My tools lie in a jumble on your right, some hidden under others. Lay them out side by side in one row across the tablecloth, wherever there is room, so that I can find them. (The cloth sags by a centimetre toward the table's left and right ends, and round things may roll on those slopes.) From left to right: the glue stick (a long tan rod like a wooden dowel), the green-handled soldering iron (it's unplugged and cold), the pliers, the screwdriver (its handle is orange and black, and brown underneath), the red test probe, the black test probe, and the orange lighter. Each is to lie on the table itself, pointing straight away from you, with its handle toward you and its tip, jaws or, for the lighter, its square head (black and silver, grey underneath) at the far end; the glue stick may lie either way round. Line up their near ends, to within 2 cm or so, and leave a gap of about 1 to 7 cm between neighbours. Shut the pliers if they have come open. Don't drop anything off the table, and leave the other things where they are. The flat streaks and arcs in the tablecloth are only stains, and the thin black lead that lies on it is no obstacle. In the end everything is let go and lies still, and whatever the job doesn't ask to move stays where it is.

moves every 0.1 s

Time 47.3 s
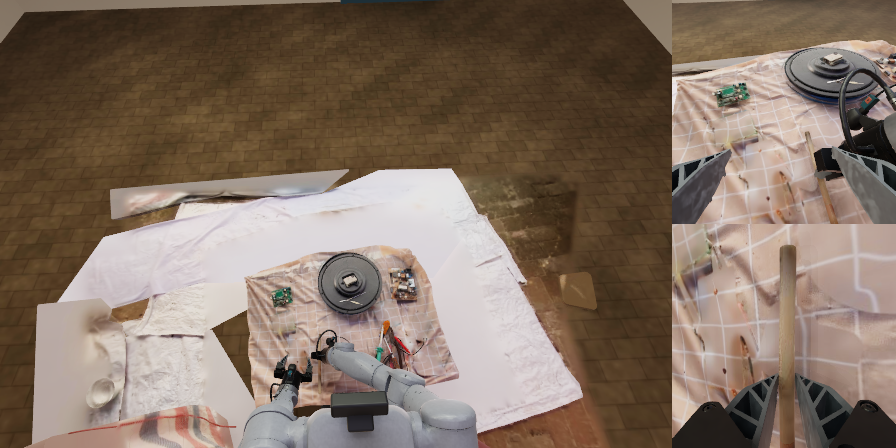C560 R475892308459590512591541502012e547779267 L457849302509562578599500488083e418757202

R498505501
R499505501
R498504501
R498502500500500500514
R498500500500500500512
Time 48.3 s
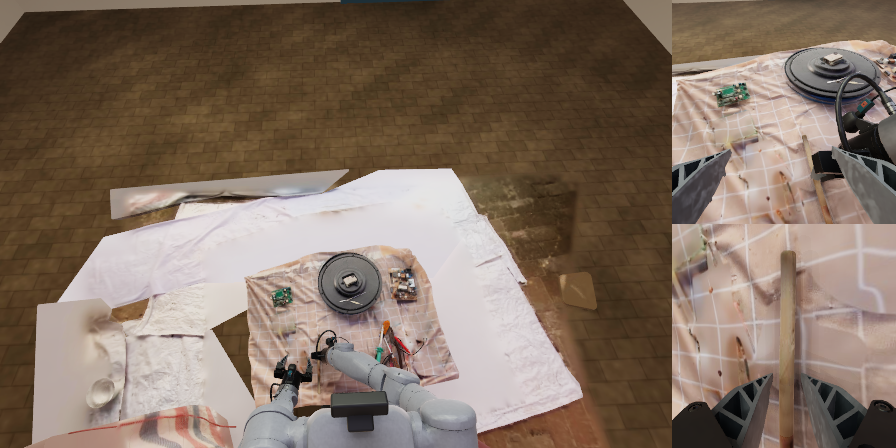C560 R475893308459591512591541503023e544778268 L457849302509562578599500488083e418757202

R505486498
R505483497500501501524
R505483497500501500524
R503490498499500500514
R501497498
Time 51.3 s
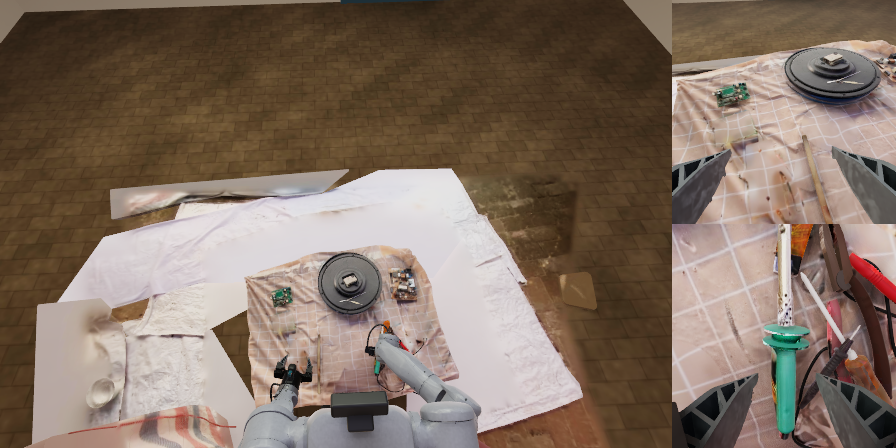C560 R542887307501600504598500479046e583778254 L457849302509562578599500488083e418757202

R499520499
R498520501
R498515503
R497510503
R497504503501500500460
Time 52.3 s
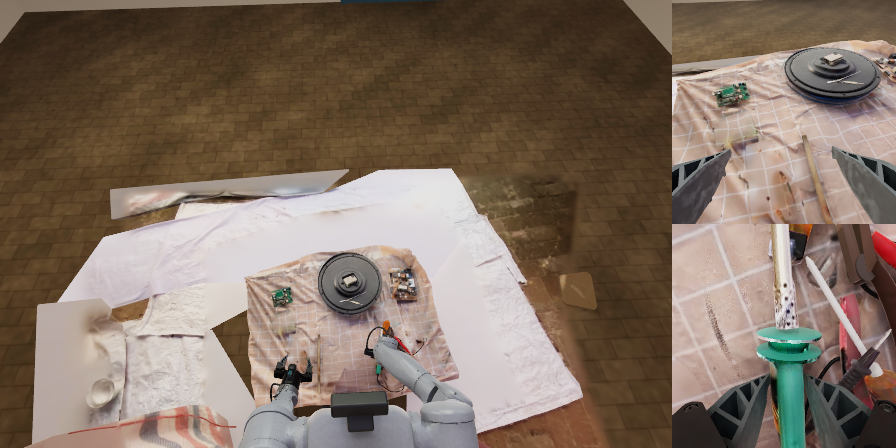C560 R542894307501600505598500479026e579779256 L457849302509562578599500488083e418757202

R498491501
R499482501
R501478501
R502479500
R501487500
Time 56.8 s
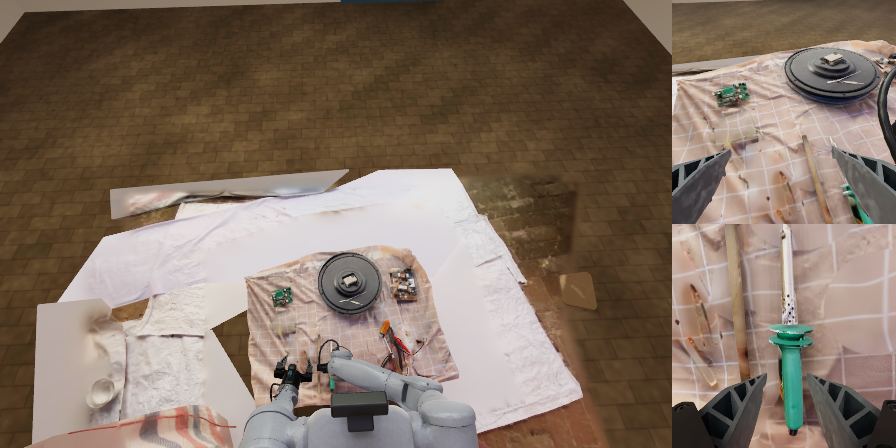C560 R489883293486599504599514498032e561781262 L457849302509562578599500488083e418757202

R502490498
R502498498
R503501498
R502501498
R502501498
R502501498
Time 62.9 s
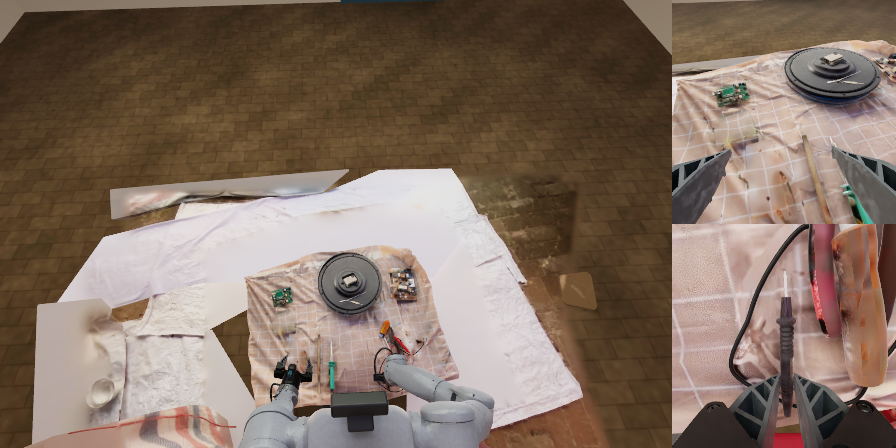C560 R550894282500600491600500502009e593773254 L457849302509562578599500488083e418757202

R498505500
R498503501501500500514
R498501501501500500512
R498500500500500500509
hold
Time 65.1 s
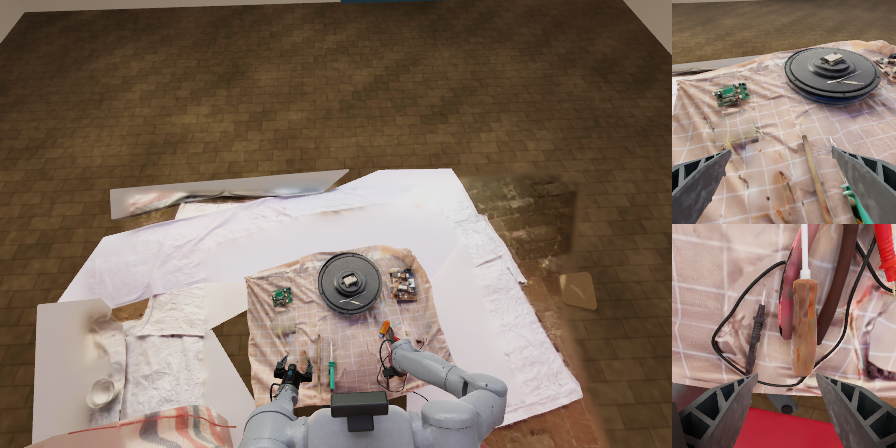C560 R560882288504598483595501530047e601765262 L457849302509562578599500488083e418757202

R513494510500496499500e505493507
R504499503
hold
hold
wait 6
R501506499
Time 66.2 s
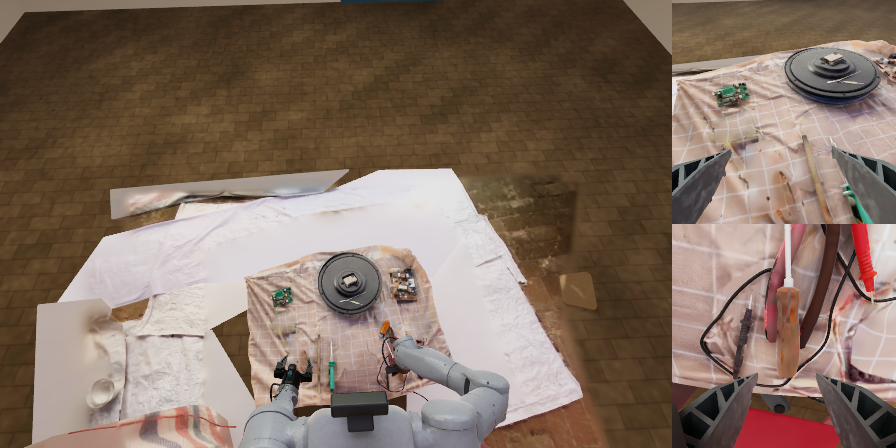C560 R562881290505598483595500532047e602763264 L457849302509562578599500488083e418757202

R501513498499500500500
R501518496
R500521496
R500520496e488506510
R500517496e489504510
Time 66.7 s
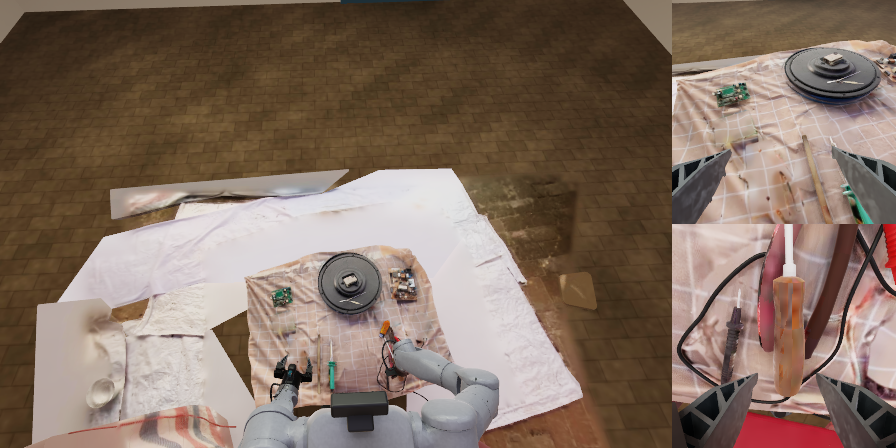C560 R563891288505598482595501531047e597767266 L457849302509562578599500488083e418757202

R501512499
R501509499
R500505499499500499460
R500502499499500499460
R499500500500500500467
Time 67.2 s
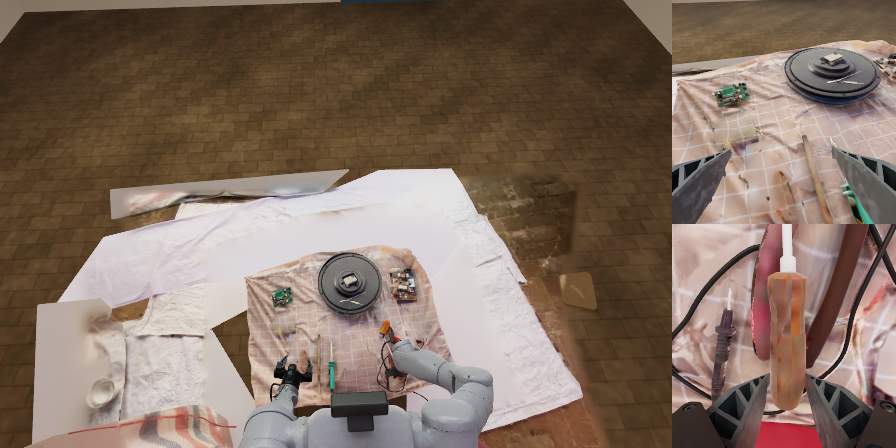C560 R563894288506598482595500532027e595768268 L457849302509562578599500488083e418757202

R500500500500500500475
R500500500500500500475
R500500500500500500475
R500491500
R500482500
R501478500
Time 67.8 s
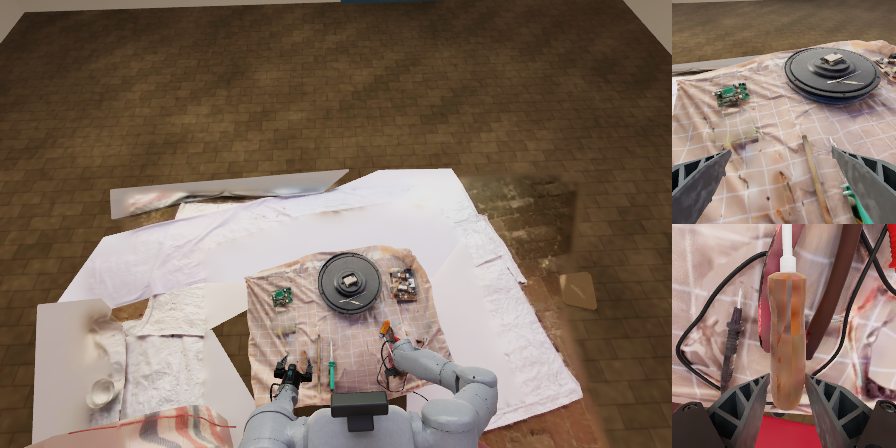C560 R563889288506598482595500532027e597766267 L457849302509562578599500488083e418757202

R502479499
R502487499e510491503
R502496500e504495504
R503499502
hold
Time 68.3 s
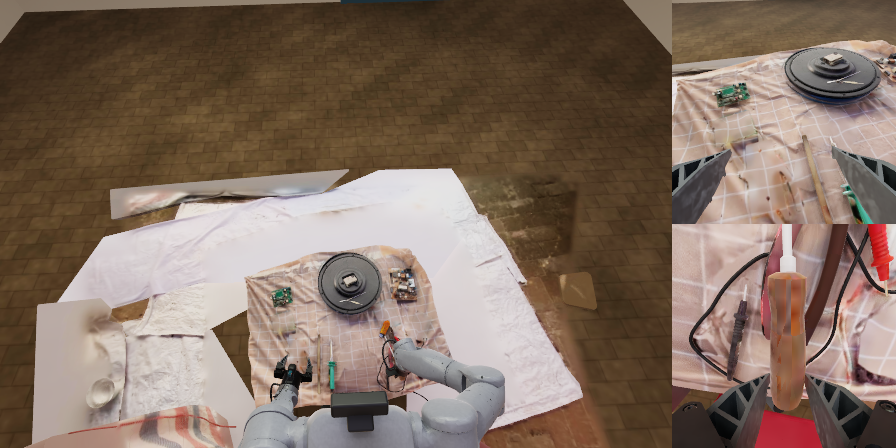C560 R563885288506598482595500532027e601763267 L457849302509562578599500488083e418757202

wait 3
R488503500501503501490e495504500
R460510498502508502490e481515501
R428515490502514502490e464526501
R410514479499517502490e453530500
R414508472497516501490e453527498
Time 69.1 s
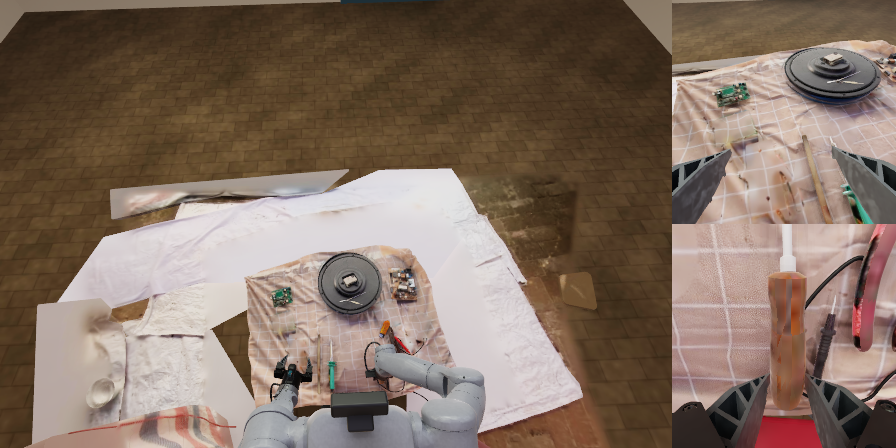C560 R542889285502599484599500513027e590771267 L457849302509562578599500488083e418757202

R440503476497511500490e466517497
R471501486498504501490e484508498
R494501495
R501501498
R500501498
R500501498
R500501498
R499500498
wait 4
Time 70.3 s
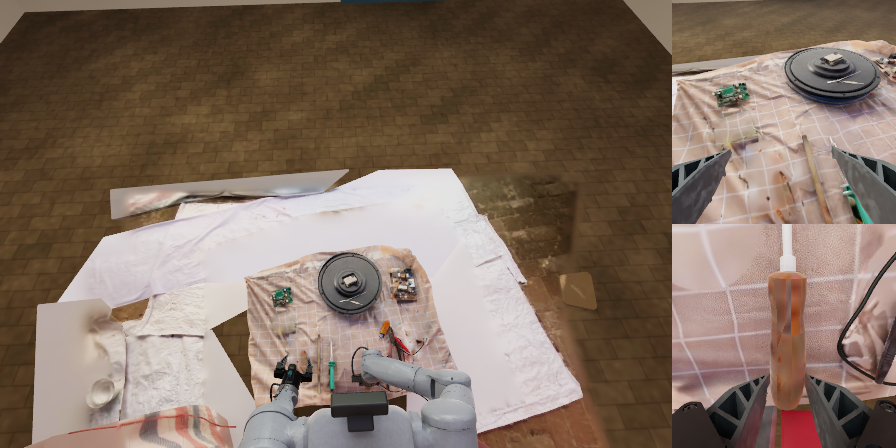C560 R528890278500598481600500503027e581775267 L457849302509562578599500488083e418757202

R500504499
R500508499
R500509500
R500507500
R500506500
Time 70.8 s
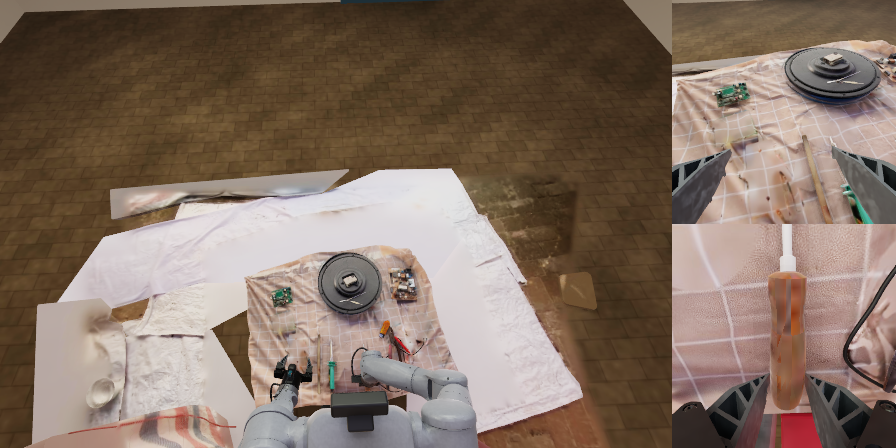C560 R527893278500598481600500503027e579776267 L457849302509562578599500488083e418757202

R500505500
R500503500500500500514
R500501500500500500512
R500500500500500500510
hold
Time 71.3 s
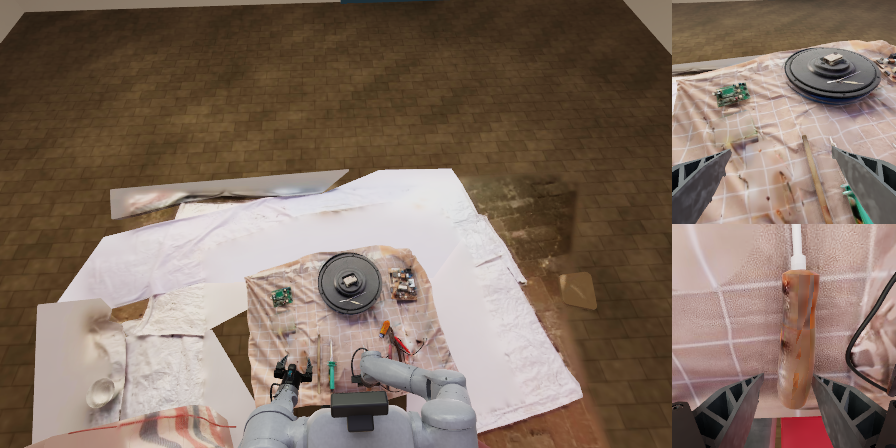C560 R527894278500598481600500504037e579776267 L457849302509562578599500488083e418757202

hold
hold
R500493502
R500485503
R501481504500501500540
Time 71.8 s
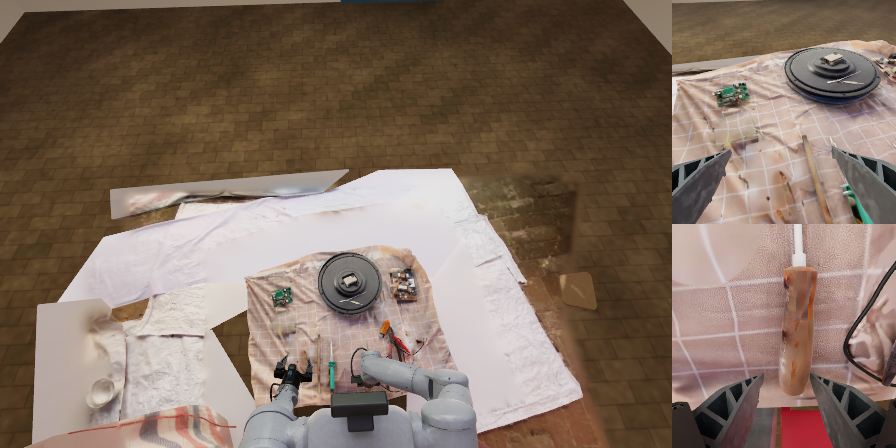C560 R527891278500598480600500504044e580776266 L457849302509562578599500488083e418757202

R502481505500501500540
R502489505501501500528
R501496505501500500509
R502499503
R501499503
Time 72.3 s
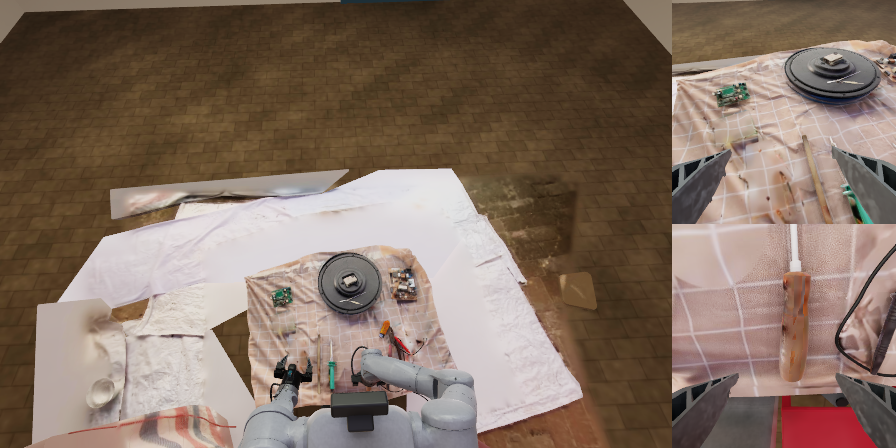C560 R527887278500598480600500503079e583774267 L457849302509562578599500488083e418757202

R501499503
R501499503
R501500502
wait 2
R508501507501500501500e505498500
R526501523505500502500e517492500
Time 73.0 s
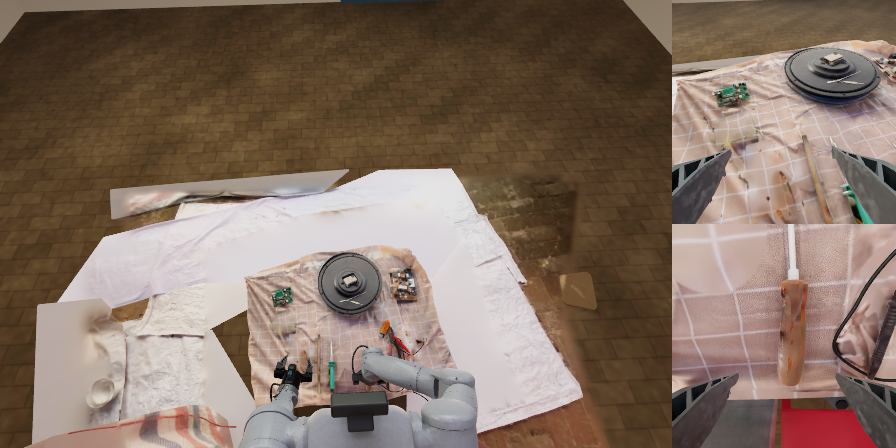C560 R529887281499598482600502504079e586773267 L457849302509562578599500488083e418757202

R551500540509500503500e532484499
R570495549511499503500e541476497
R577490547511498502500e543472496
R569486537509498501500e536473495
R548488523505499500500e524481496
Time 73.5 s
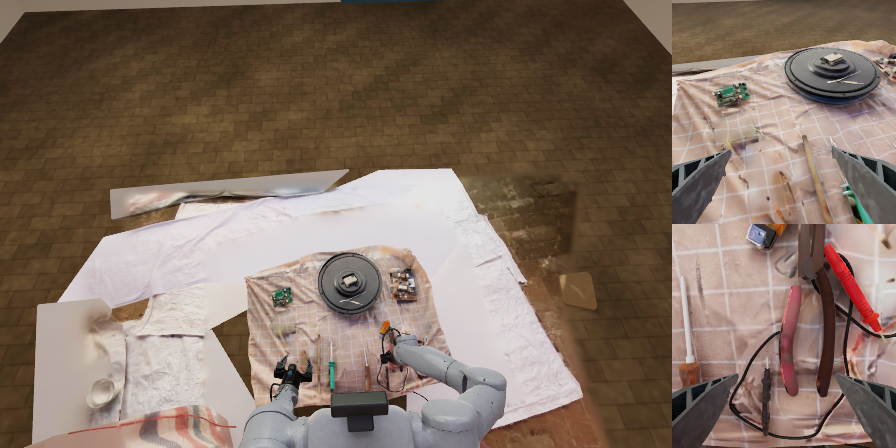C560 R558883303493600498599507508079e601763266 L457849302509562578599500488083e418757202

R522494509e511491498
R504498502
R498500499
R498500499
R498500499
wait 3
R499506499
R498513499500500501500
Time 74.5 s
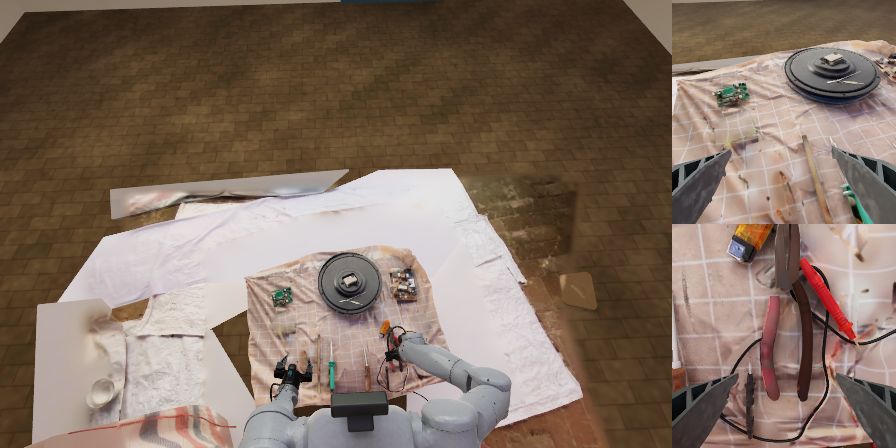C560 R561883304493600499599507508079e603762266 L457849302509562578599500488083e418757202

R499519500
R499521499500501501500
R498520499
R498518499
R498514498
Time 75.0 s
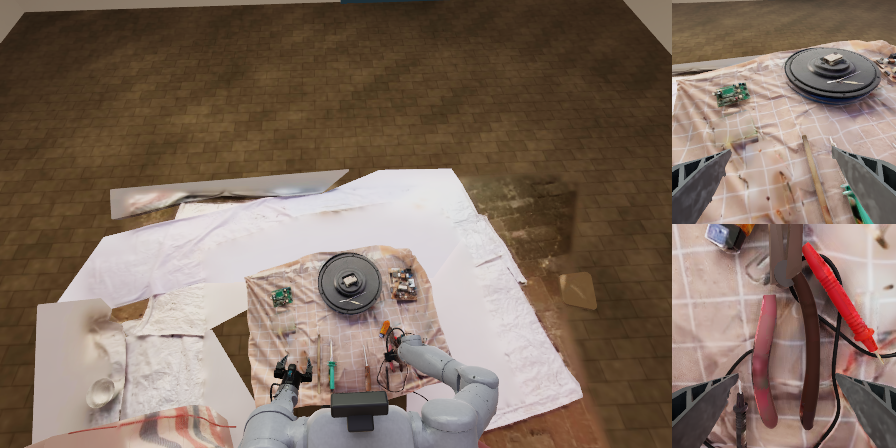C560 R560893304491600500599509508079e597766267 L457849302509562578599500488083e418757202

R498511499
R499506499500500500460
R500502499500500500460
R500501500500500500460
R501501500500500500460
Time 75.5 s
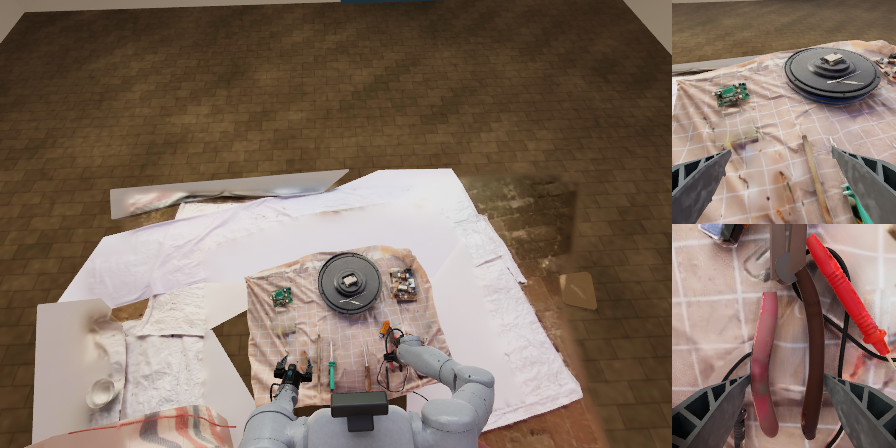C560 R560895304491600499599509508057e595767268 L457849302509562578599500488083e418757202

R501501500500500500460
R501500500500500500460
R501492500500500499490
R501484500
R501476500500500497490
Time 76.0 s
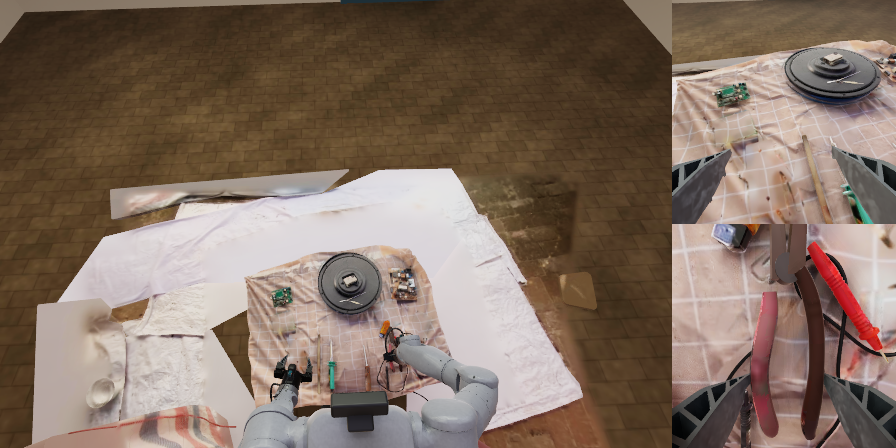C560 R559892304492600499599508508057e597766267 L457849302509562578599500488083e418757202

R503474500500500494490
R500475500501500495490
R500478500501500496490
R501488499
R501496500
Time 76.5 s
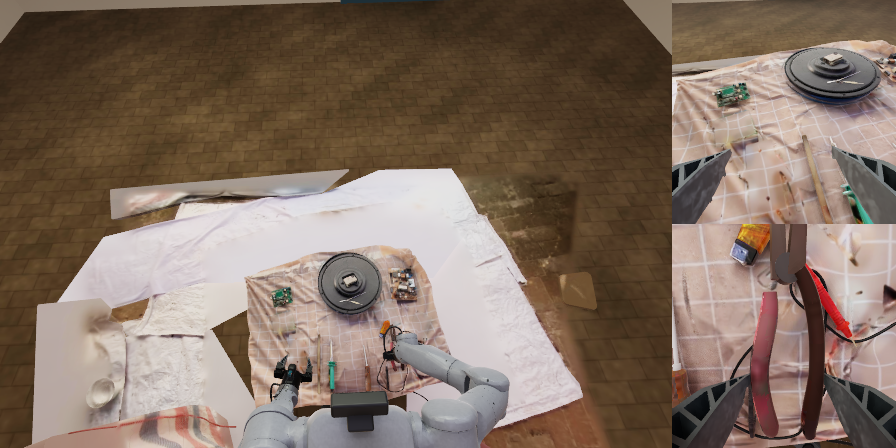C560 R560881304500600500600500508057e602763266 L457849302509562578599500488083e418757202

R502499499
hold
hold
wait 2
R487503497e494504503
R454511489500502502490e479514508
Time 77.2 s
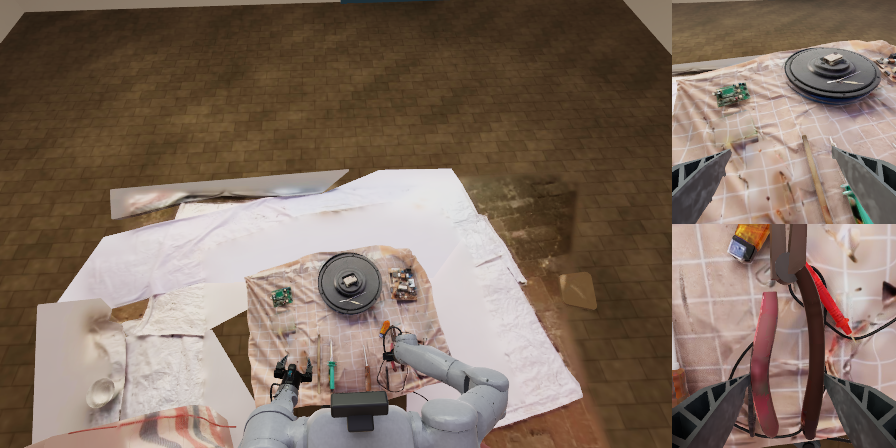C560 R557882303501600500600499506057e600764266 L457849302509562578599500488083e418757202

R413516478500502504490e459525515
R389513468500501503490e444528520
R389504464501500501490e437525520
R407497467e443517517
R439495478501498500490e460509511
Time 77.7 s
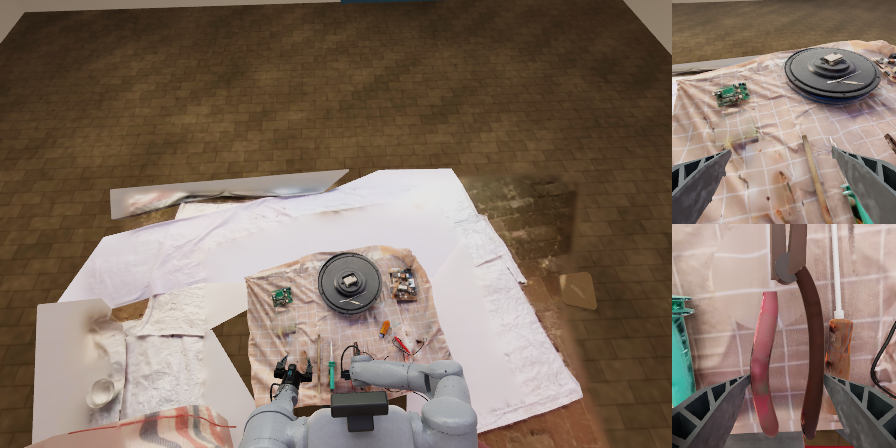C560 R516886286499600500600501502057e578774273 L457849302509562578599500488083e418757202

R474497493e481504505
R493499501
R500500502
R500500502
R500500502
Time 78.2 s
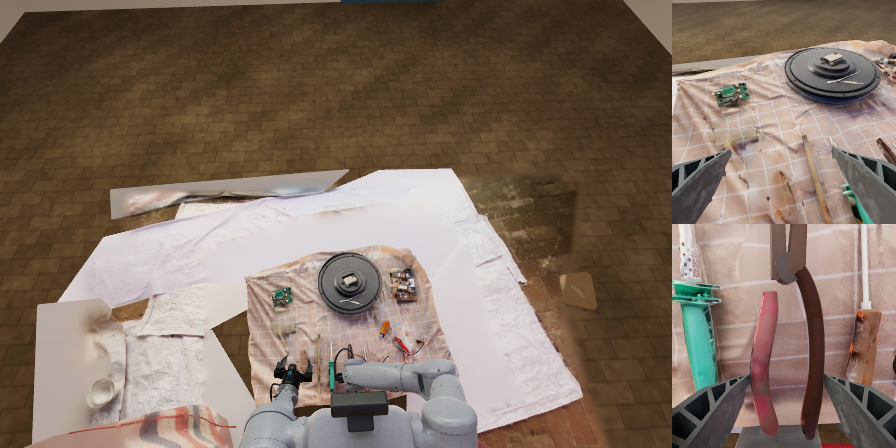C560 R510885284500600501600500503057e573775273 L457849302509562578599500488083e418757202

hold
hold
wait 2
R499506500
R499513500
R500517498
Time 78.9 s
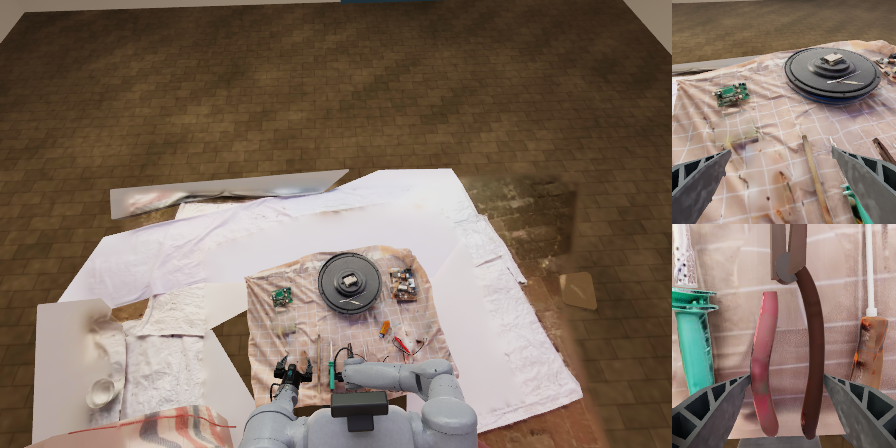C560 R510888285500600502600500503057e571775273 L457849302509562578599500488083e418757202

R500518496
R500514496
R500509497
R499506497
R499505497
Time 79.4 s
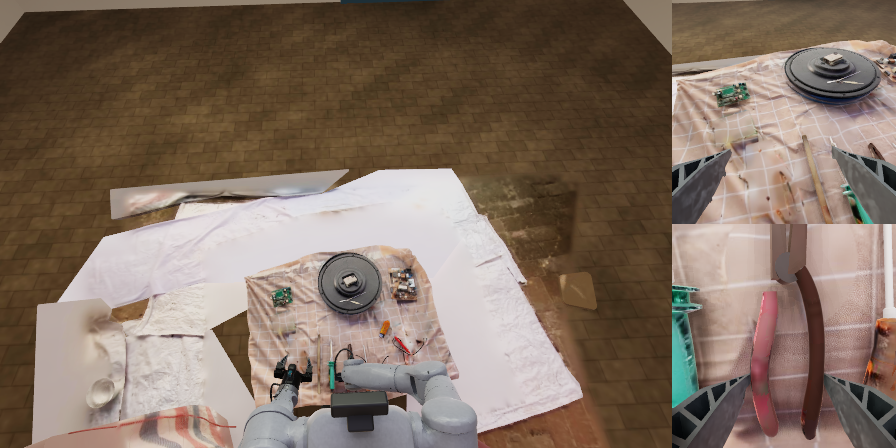C560 R510894285500600502600500503057e568777272 L457849302509562578599500488083e418757202

R499503496499500500514
R500502497499500500512
R500501497499500500510
R500501497
R500501497
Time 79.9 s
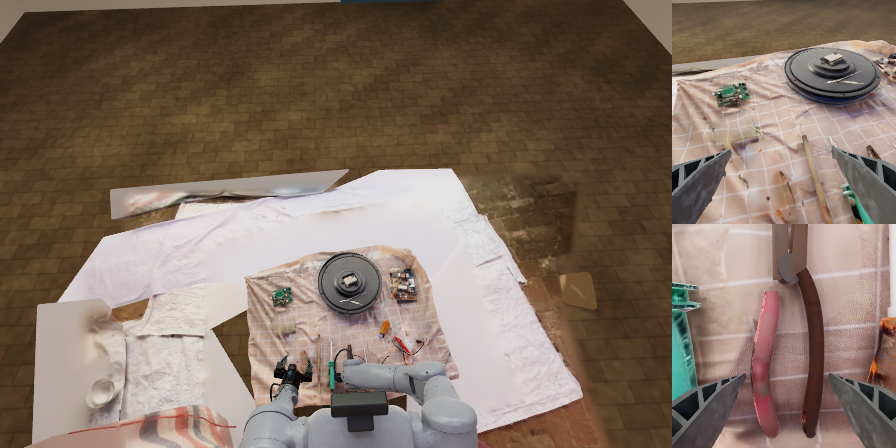C560 R510894285500600502600500503067e567777272 L457849302509562578599500488083e418757202

R500501497
R500493498
R500485499
R501481501501500500465
R502481503501500500465
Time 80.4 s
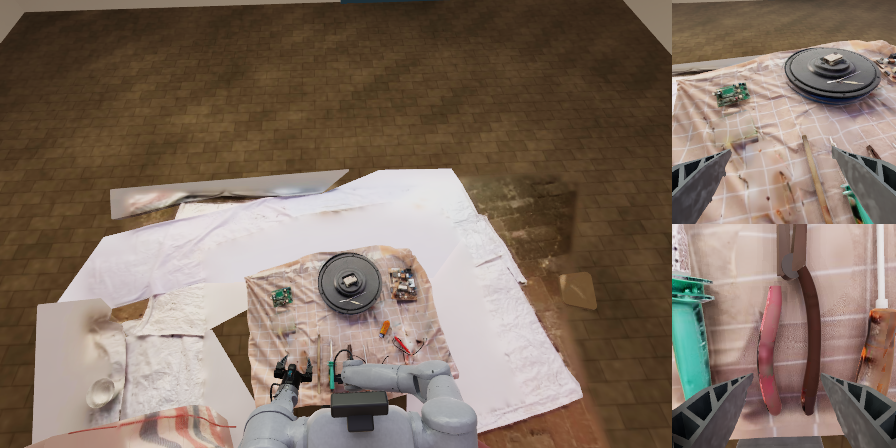C560 R509889283500600501600500504046e570776273 L457849302509562578599500488083e418757202

R502489503500500500478
R502496504
R502499503
R502499502
R502500502
R502500502
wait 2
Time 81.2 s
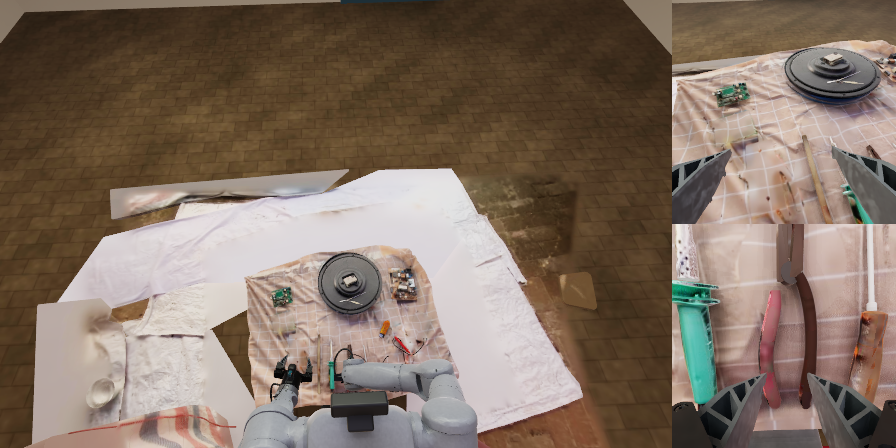C560 R510887284500600501600500504033e573775273 L457849302509562578599500488083e418757202

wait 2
R503501505501500501500e502500500
R510504520503498502500e507498500
R522507537505495503500e513496500
R537509550506493503500e519494501
R554509555505492501500e523492501
